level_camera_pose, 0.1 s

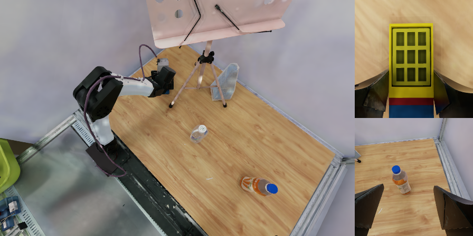R 259 404 -193, 75 18 64, 64 5 -76, 85. L -80 730 479, -2 62 78, 100 2 1, 64. Camera 750, 0 94 33, 100 0 0
R565601202575518564564505424085 L480683370498562578600502501064

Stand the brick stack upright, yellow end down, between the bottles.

R565600202574518565565504424086 L480681370498561579600502502023
